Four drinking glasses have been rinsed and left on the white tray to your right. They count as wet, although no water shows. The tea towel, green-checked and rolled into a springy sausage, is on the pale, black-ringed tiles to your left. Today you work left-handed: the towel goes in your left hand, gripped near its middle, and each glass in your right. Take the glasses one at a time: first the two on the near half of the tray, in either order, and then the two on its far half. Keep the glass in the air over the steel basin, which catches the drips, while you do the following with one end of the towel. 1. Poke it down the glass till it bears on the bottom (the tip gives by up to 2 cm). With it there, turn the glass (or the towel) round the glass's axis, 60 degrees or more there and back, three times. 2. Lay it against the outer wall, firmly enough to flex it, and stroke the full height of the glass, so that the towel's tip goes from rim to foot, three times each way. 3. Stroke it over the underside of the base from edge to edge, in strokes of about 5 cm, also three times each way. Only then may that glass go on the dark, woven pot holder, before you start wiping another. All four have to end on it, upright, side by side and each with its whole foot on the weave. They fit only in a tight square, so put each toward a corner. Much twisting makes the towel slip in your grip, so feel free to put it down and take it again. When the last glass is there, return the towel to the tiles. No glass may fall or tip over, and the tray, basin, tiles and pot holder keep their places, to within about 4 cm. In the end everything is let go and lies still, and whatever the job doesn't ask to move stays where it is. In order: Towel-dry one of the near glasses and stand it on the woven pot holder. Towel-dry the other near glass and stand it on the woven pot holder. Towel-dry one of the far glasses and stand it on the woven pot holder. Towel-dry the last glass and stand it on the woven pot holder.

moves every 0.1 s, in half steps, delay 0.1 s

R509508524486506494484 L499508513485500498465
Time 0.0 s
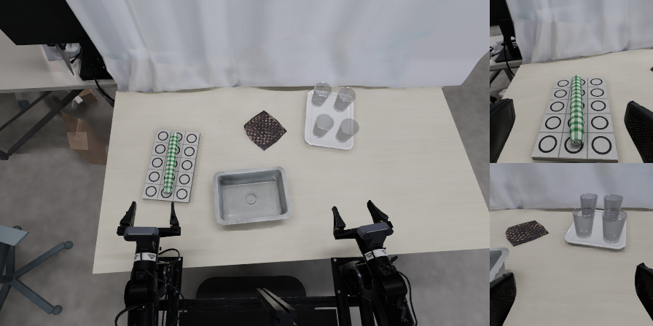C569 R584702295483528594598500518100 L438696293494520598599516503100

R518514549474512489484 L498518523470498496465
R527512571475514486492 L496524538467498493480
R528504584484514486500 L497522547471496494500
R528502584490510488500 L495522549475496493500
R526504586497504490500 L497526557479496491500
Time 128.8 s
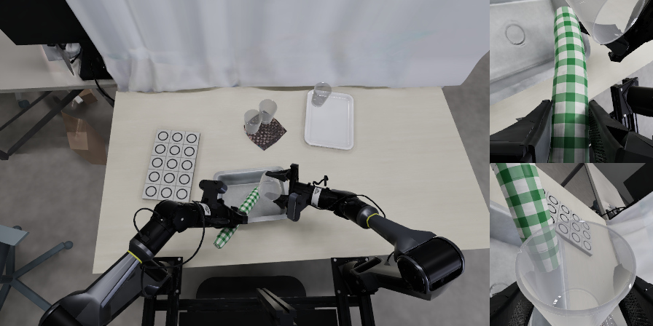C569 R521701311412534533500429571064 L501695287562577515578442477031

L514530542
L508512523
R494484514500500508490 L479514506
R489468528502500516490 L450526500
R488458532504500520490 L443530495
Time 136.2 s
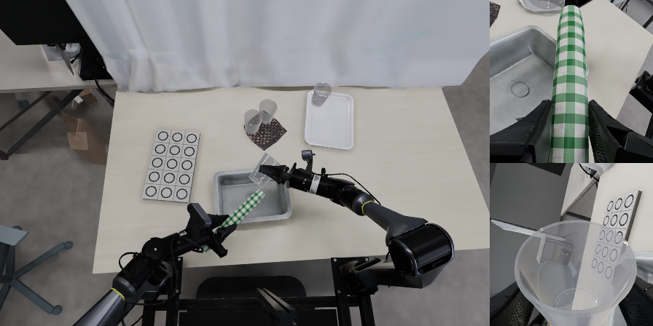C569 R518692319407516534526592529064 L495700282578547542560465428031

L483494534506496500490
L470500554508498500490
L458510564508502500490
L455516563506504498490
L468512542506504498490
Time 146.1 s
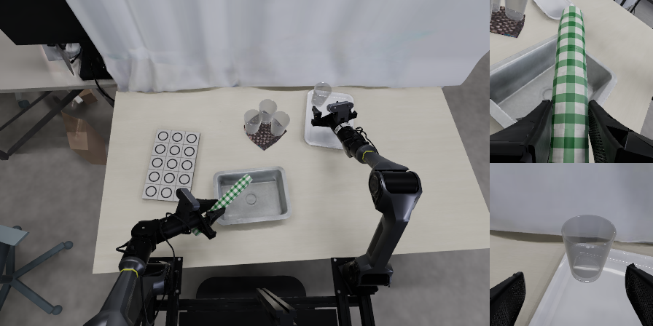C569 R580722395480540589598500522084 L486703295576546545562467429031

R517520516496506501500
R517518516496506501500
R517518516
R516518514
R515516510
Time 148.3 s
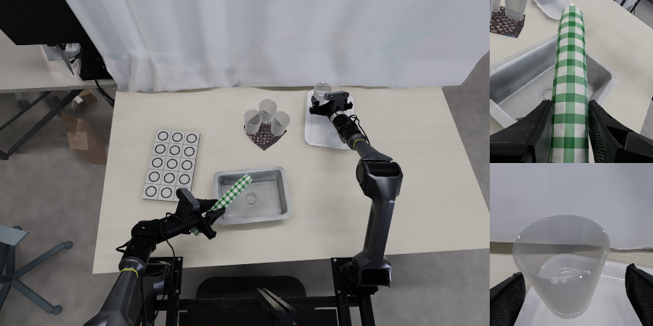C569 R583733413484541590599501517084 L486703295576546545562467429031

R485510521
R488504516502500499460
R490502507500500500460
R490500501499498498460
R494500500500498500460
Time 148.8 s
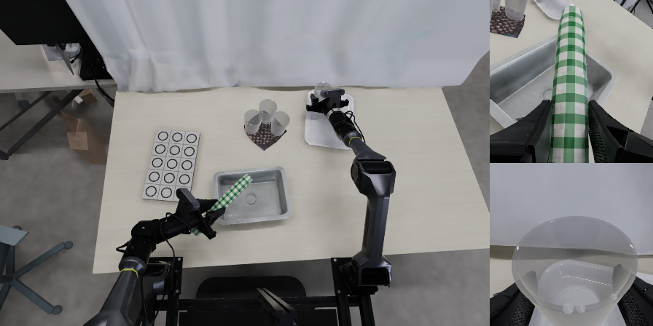C569 R581735417484542589598501518063 L486703295576546545562467429031

R494500500500500500460
R494500500500500500460
R494472487506494492490
R495444476512490484490
R495438474512488484490
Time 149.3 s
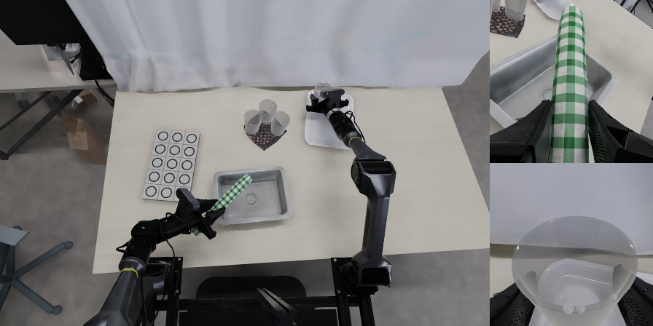C569 R581734416484542589598498519063 L486703295576546545562467429031

R482424466516484483490
R471412456520480482490
R462404448523478477490
R452416441523476477490
R443432437521474479490
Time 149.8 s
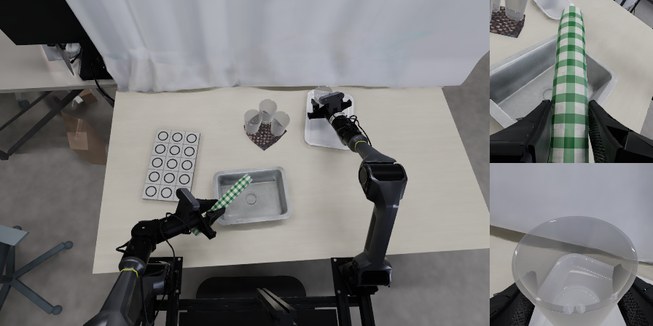C569 R578726406480541589594484529063 L486703295576546545562467429031

R438444434519474480490
R456456454517482487490
R456456454517482487490
R450456448519480486490
R445456437520478482490
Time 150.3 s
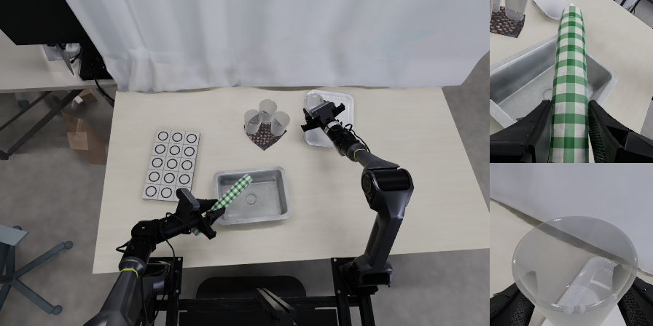C569 R568722394471540587585470542063 L486703295576546545562467429031

R458458454518484489490
R455458452518484489490
R452458447519482486490
R447458438520478484490
R458460456518484489490
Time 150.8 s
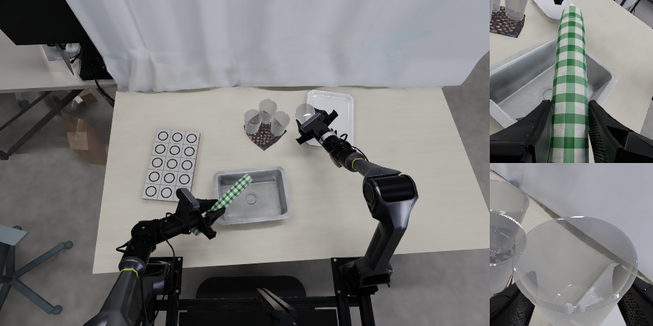C569 R559720382464539585575457551063 L486703295576546545562467429031

R455462452518484489490 L506494498492498502490
R451460445519482486490 L511486495483496505490
R448462436520480484490 L514482492475496507490
R460464453518484489490 L510486493481496505490
R457464452518484491490 L510488493481494505490
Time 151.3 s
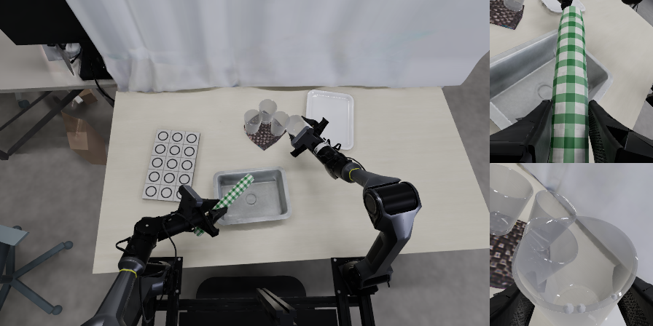C569 R549718371457539582561446558063 L488702294575552541564461433031

R454462447520482488490 L512486490481494507490
R448462436521480486490 L514480492477492508490
R460466455518486491490 L509484493485494506490
R460466455518484491490 L509484495485492506490
R458466447520482488490 L510482493483492507490
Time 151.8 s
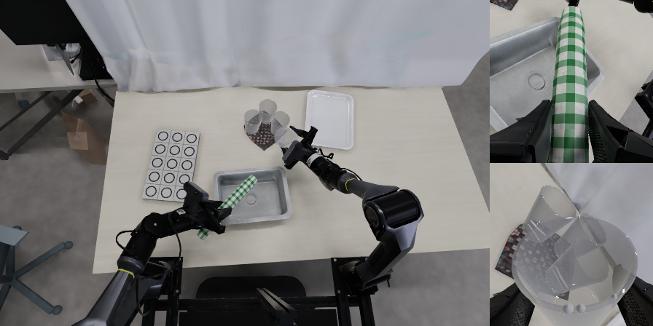C569 R540716360450538578546436561063 L491699292571561535567454442031

R451466437521480486490 L515476494479488508490
R443466431522478483490 L515474494477486508490
R443466431522478483490 L515476494478484510490
R447466432521478486490 L513478496478484510490
R449468431521478486490 L515478494477482513490
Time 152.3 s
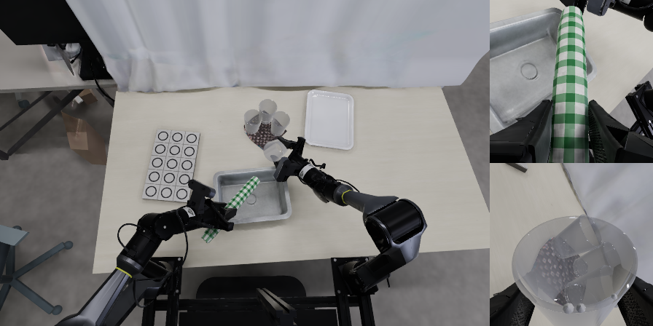C569 R530713346443538573527425560063 L494693290566568531573450454031

R449470431520478484490 L516480491475482515490
R455472436519480486490 L514482492477482515490
R471476456514486490490 L508490498484486511490
R479474462513488494490 L506492498488488510490
R482474468511490495490 L506494498490490509490
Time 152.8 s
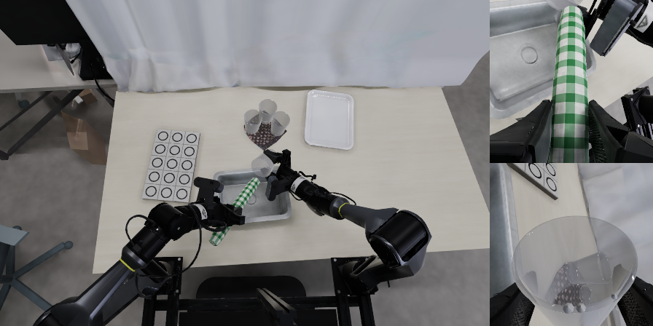C569 R520710334437538567508417555063 L497689288556578526582451471031

R482474468512490497490 L508492498492490509490
R484474471512492497490 L506494500494492508490
R489476476510494499490 L504496501496494507490
R493478481508496500490 L504496501498496507490
R493480483506496500490 L504496501497496505490
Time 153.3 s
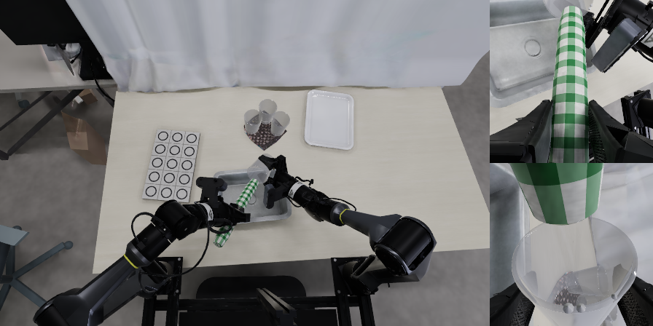C569 R517708328434538565500414551063 L498687288551582525586453479031

R493480483506496500490 L503496503497496505490
R493480483506496500490 L503496503497496505490
R494480485507496502490 L502498501499496504490
R497482490507498502490
R499482496505500503490
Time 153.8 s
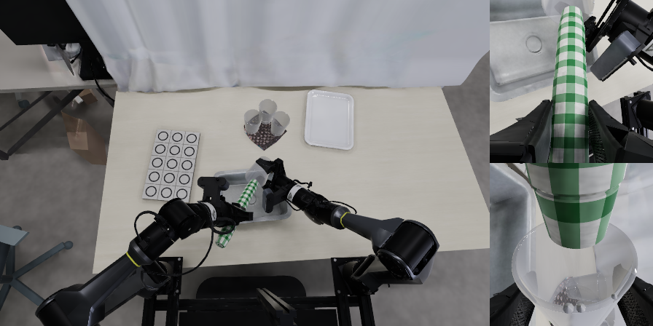C569 R515707325433539563497413550063 L499686287549584524587454484031

R501482498505500505490 L501500504
R502482499504500505490 L501500504
R500482500504500505490 L501500504
R499482498504500505490
R499486498504500505490
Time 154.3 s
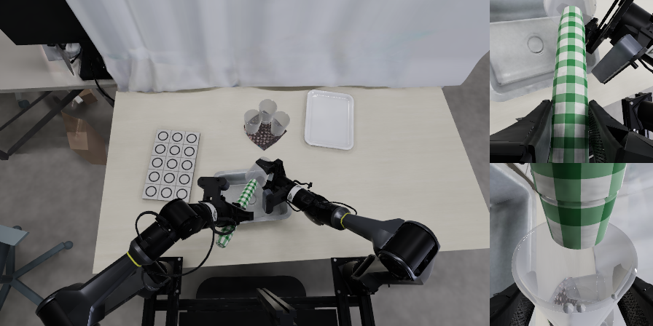C569 R515707325433538563496413549063 L499686287548584524588455484031

R500490500
R500494500
R498496501
hold
hold
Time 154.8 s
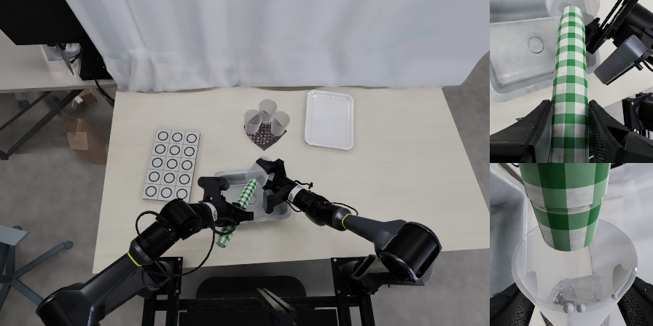C569 R515705325432536564498412548063 L499686287548585524588455484031

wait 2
R489488476 L502500501
R478474450 L501500504
R474468439
R475470434 L501498504
R478474436496502495490 L499498504501502502490
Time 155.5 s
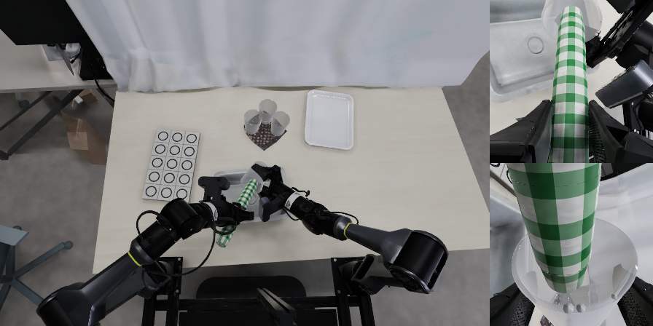C569 R511700317430534563499412547063 L499686288548584524588455484031

R480480443496504495490 L499498504
R481484449496502495490
R482482457 L498502501
R484482473 L496504501
R487486485 L496504499
